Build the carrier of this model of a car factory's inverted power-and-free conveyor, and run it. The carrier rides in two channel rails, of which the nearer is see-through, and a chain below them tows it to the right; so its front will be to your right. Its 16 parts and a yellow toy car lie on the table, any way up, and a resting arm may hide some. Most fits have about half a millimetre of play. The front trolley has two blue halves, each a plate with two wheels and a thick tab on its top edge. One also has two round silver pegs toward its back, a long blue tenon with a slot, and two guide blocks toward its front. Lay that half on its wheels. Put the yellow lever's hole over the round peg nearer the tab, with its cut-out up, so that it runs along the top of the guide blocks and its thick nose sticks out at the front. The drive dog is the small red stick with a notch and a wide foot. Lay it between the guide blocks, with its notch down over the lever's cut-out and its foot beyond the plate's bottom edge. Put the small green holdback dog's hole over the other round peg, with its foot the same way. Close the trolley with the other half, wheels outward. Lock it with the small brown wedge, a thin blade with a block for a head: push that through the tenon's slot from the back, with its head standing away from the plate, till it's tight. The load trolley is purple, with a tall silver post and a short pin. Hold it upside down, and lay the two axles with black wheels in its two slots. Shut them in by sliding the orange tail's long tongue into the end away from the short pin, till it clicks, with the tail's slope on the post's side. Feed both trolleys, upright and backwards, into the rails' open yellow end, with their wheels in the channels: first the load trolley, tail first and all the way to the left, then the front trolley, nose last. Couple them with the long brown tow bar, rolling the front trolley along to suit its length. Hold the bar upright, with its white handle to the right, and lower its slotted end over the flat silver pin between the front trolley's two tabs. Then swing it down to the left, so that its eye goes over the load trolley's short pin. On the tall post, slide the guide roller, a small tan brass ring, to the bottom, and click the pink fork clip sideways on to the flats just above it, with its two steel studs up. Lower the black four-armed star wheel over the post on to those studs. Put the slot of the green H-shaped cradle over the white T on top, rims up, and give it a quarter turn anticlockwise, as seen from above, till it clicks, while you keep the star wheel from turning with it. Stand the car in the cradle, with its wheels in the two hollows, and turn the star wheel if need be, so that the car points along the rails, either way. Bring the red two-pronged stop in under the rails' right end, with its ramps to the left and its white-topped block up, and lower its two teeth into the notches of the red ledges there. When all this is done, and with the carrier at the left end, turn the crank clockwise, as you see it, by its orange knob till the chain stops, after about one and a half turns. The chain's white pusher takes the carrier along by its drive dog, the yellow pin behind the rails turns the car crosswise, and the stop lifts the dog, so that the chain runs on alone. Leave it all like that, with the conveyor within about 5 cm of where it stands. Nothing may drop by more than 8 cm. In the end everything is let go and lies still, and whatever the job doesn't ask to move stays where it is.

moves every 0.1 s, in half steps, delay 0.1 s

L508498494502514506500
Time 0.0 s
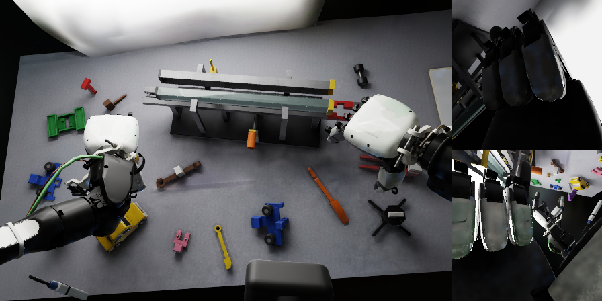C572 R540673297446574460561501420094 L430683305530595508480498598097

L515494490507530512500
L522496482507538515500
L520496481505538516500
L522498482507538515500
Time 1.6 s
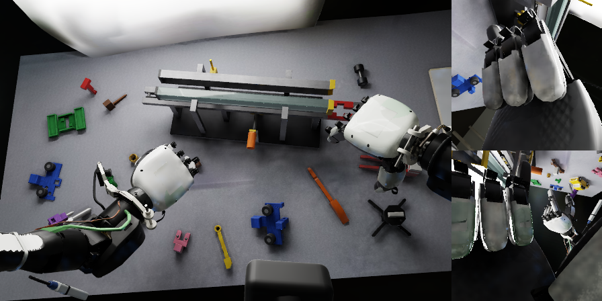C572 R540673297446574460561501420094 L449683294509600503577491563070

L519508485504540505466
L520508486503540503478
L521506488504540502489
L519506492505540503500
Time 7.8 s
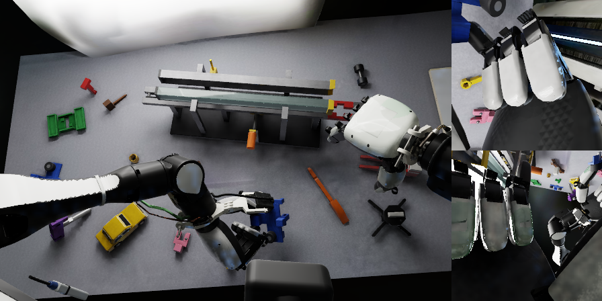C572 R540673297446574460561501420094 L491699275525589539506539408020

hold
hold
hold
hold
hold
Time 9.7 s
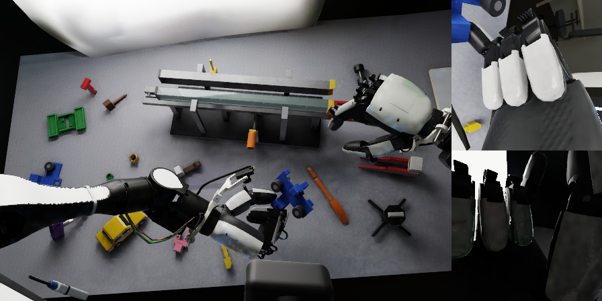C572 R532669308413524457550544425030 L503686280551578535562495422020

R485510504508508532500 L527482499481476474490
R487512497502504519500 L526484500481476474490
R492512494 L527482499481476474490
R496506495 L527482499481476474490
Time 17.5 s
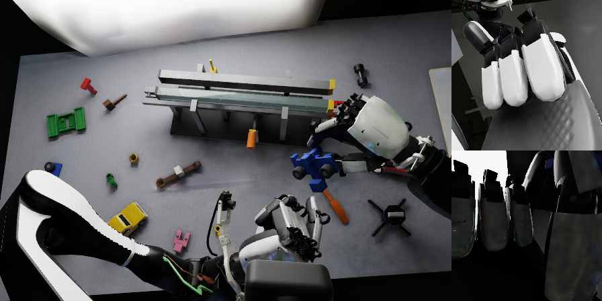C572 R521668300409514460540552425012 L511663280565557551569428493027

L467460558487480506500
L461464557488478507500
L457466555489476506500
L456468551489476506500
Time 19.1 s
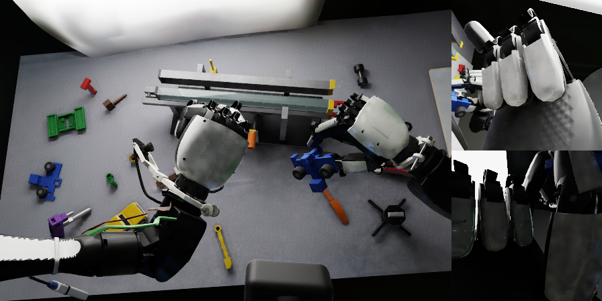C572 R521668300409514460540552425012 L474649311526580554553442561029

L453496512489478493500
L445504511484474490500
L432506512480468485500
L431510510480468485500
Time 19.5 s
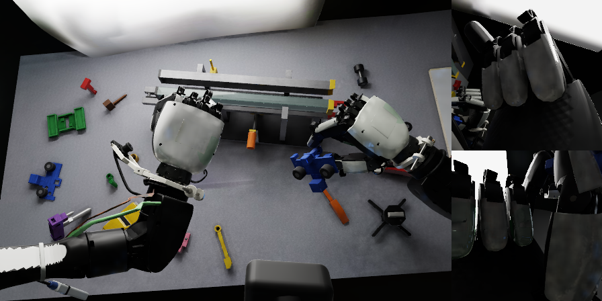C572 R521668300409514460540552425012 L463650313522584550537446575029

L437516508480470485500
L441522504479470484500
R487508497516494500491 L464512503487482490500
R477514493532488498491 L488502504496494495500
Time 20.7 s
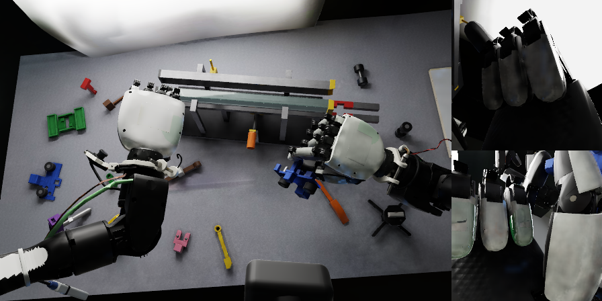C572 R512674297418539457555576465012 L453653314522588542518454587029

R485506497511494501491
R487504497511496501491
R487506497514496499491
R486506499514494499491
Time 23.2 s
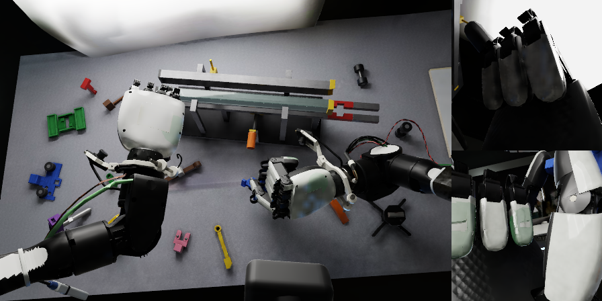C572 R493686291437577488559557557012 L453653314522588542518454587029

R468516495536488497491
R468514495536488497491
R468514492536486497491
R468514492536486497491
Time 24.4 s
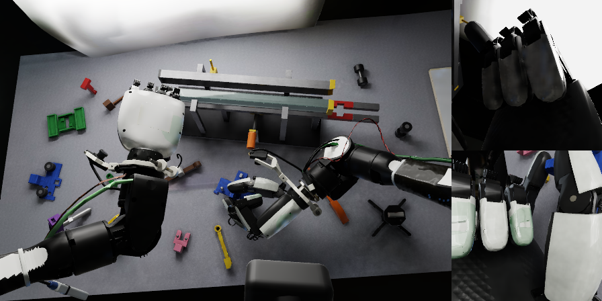C572 R479696287441576526541500591012 L453653314522588542517454587029

R502522499
R502516499
R500512497
R500512497
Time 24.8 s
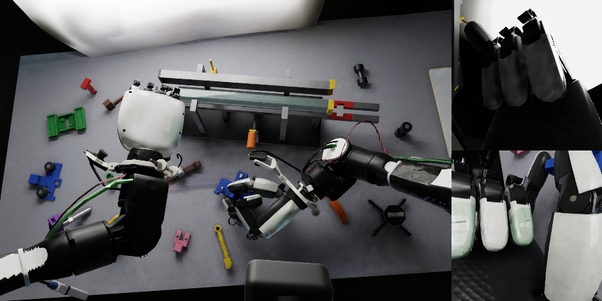C572 R479699287442577527542500591012 L453653314522588542517454587029

R499514498
R499514498
R499512498
R500508497
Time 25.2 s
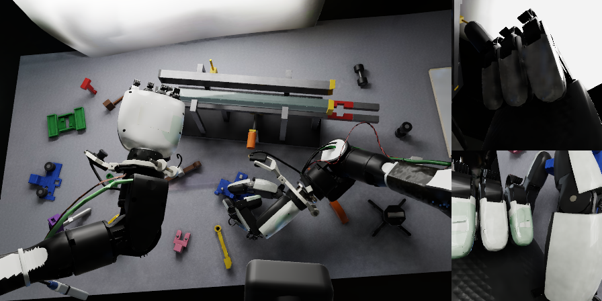C572 R479701287441576527541500591012 L453653314522588542517454587030

R502506499
R502504499
R502504499
R500504497
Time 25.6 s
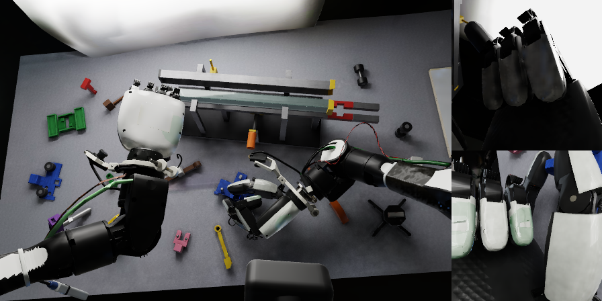C572 R479701287441576527541500591012 L453653314522588542517454587030

R500504497
R500504497
hold
R500502497500500500519
R500502497500500500519
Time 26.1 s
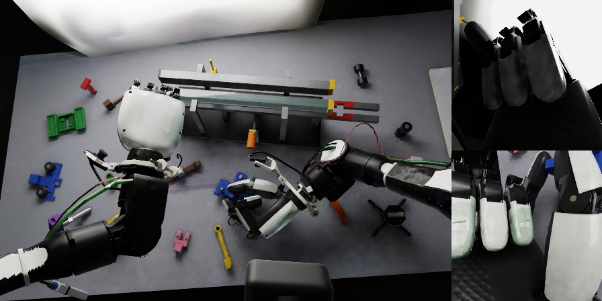C572 R479701287441576527542500591014 L453653314522588542517454587030

R502502499500500500515
R501498502500500500510
R500496503500500500507
R500496503501500502505
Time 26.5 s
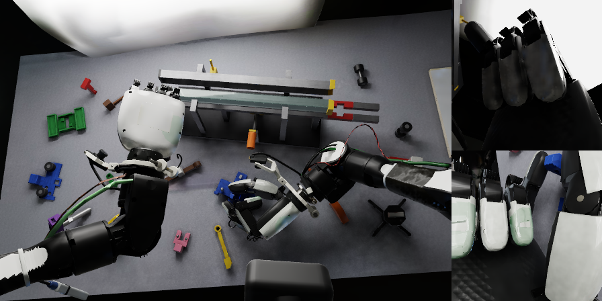C572 R479702287441576527542500591021 L453653314522588542517454587030

R500498503501500502505
R500500500500500500505
R504486502500500500505
R504472502
R510444500
R513422500
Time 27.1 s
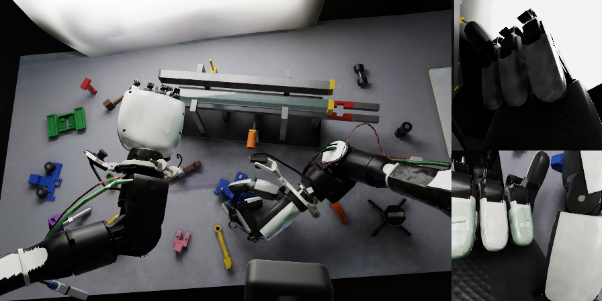C572 R479698286442577526541501591022 L453653314522588542517454587030

R511442501
R509472505
R505494506
hold
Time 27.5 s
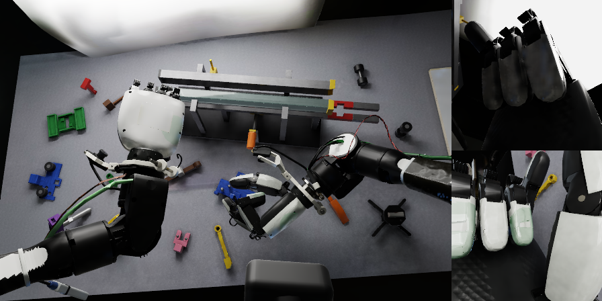C572 R481690287441576527542500591022 L453653314522588542517454587030

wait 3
R511486501490510498500
R525474503482518497500
R538462505476524499500
R546464509473526496500
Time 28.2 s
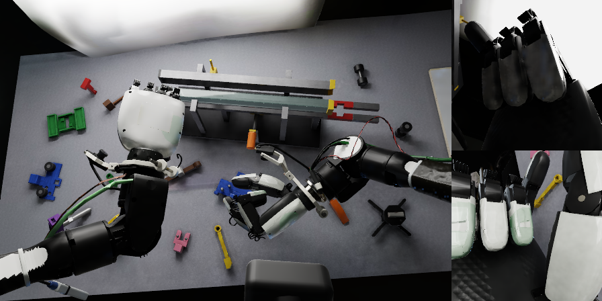C572 R483686287444579524550510586022 L453653314522588542517454587030

R549466509472528494500
R548464508473528496500
R548466508473526496500 L507514487497510503500
R548470508473526496500 L514528470492518506500
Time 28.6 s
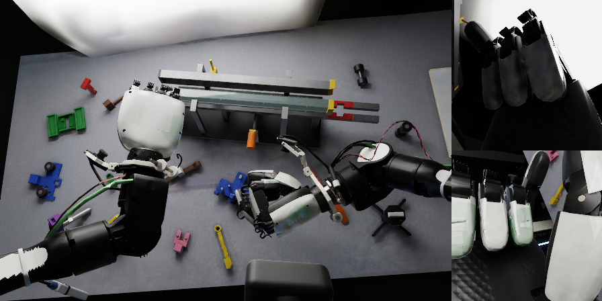C572 R492678288450585515567527569022 L454654313523588541521454586030

R546472509475528495500 L515546455488526510500
R545474507475526495500 L520550448485532510500
R532482505485516497500 L508536462490522510500
R531484506485516497511 L509534464492520509489
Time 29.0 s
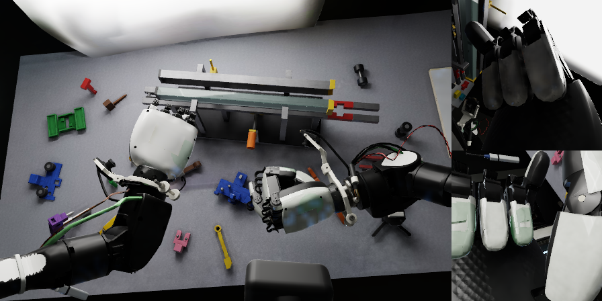C572 R498674290453588510576534555022 L457662305525592530537462585030

R533482506479522496511 L516542459489526509489
R527484504485518497509 L514538463488522507494
R532484505482518497507 L511542463489522509500
R538484508476524496506 L514548457489528509500
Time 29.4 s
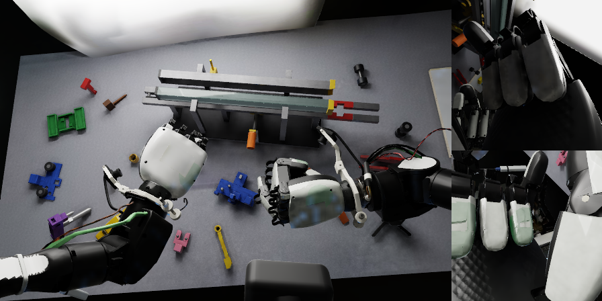C572 R502672290455589503582540541028 L460668299525594522551468580024

R528486506485516497505 L511540466489520506500
R529488504486516496505 L511538466491520508500
R535486508479522496500 L516544459488526507500
R527488504483518498500 L514540463488520507500
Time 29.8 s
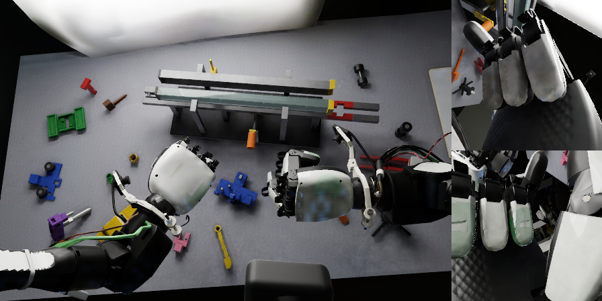C572 R507669291456590495587544523029 L462676291523597510565477572024

R530488509485518497500 L514540463489522506500
R533486509479522496500 L517546455488528507500
R525486508486516499500 L511540463489520506500
R529488510486518499500 L514542463489522506500
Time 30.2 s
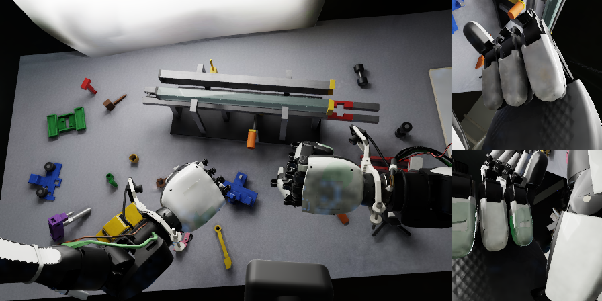C572 R513668292457590490590544507029 L465683284519598500576485563024

R533490509479522496500 L517548458488528507500
R525492505485516497500 L514540463489522506500
R528490509486518496500 L514540460489520506500
R532492508479522496500 L517546455488526507500
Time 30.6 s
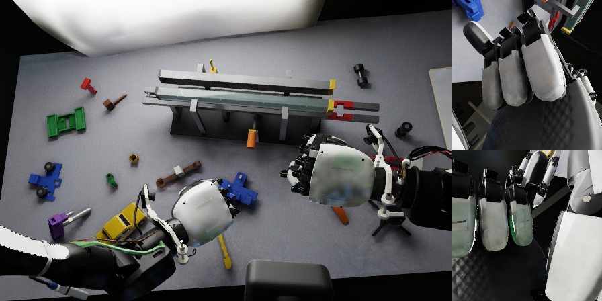C572 R518667293457588481590542488029 L468691276514599491587492549024

R525492508486518499500 L514540460487520506500
R530492512486518499500 L517540460488522504500
R533494509477522498500 L521546457489528506500
R526494510485518497500 L515536465489520506500
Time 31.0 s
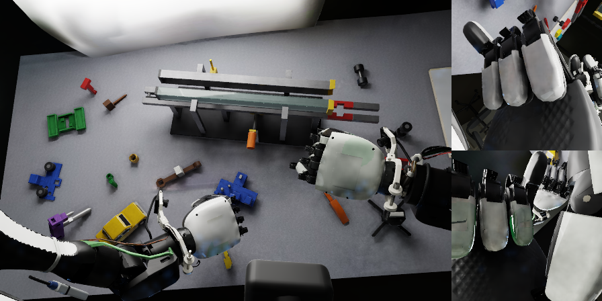C572 R522667293455586475588538473029 L471698270508598483593499536023

R530494512486520496500 L509518482494508502500
R533498509477524498500 L504504499
R543500514476528496500
R549500519477528493500
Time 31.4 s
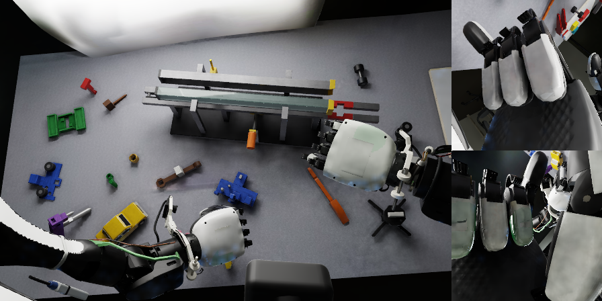C572 R528667294452582469584531455029 L472701267506598480595501532023

R547500516475528495500
R544500519476528496500
R530498517487518497500
R527500517492516496500
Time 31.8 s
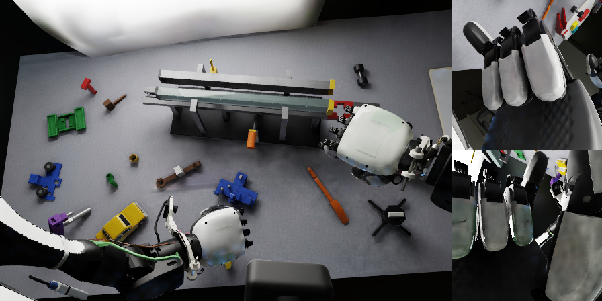C572 R535668296449577463575520437029 L472701267506598480595501532023

R524502511486518499500
R526504510486518499500
R519502510493512498500
R515502509493508498500
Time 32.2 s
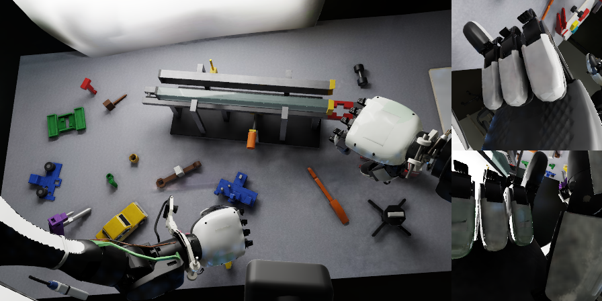C572 R539669297446574460569512428029 L472701267506598480595501532023

R511504507492508499500
R513504510494510499500
R513506507492510499500
R512508506490510500500
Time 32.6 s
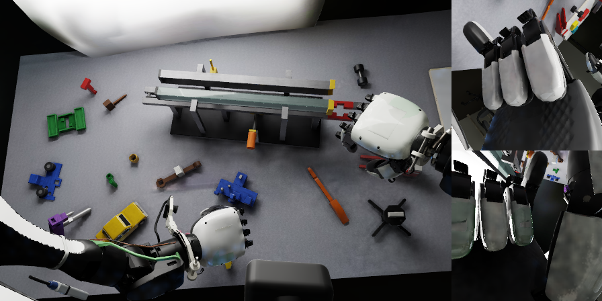C572 R541670297444572459565508424029 L472701267506598480595501532023

R509506508496506498500
R505502506
hold
hold
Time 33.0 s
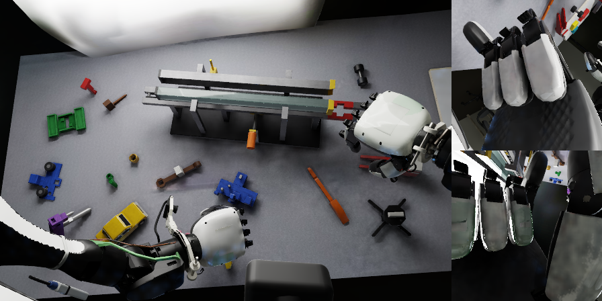C572 R542670298443572459563505422029 L472701267506598480595501532023

hold
hold
L499520498
L499542498
L497546497
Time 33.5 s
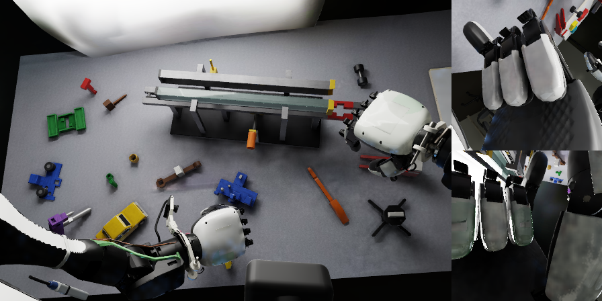C572 R542670298443572460563506422029 L472704268506598482595500532023

L499538496
L499524498
L500518497
L499512498497500500490
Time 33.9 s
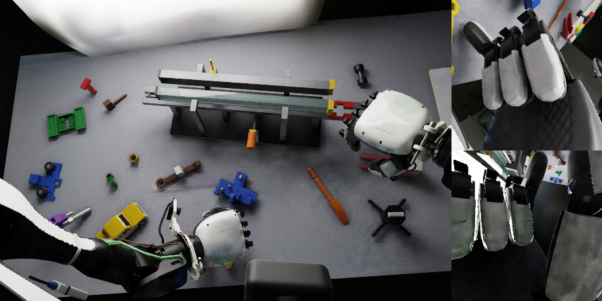C572 R542670298443572460563506422029 L472709267506598481595500532023

L499510498497500500490
L497506500498500501481
L499504498500500500486
L500502497500500500495
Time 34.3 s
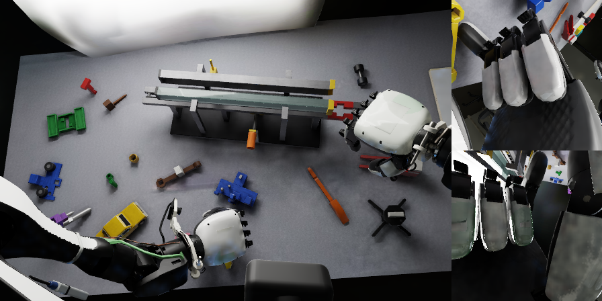C572 R542670298443572460563506422029 L472710268507598481595499532003

L499504496
L496504495
L496504495
L498492494
L499478496
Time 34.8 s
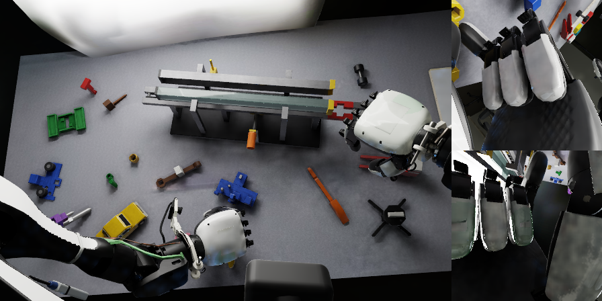C572 R542670298443572460563506422029 L472710268507598481595499532000

L499454496
L501434502
L505448509
L500474510
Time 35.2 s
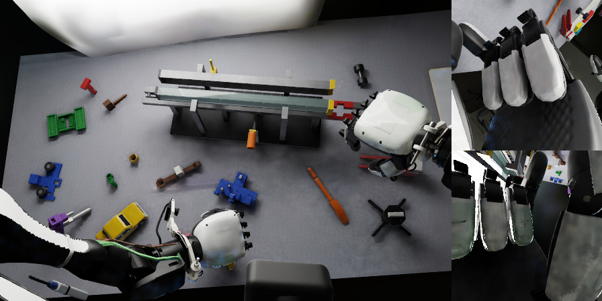C572 R542670298443572460563506422029 L472701266506598479595501532000

L501492504
L502494506
L502494506
L502494506
L502496506
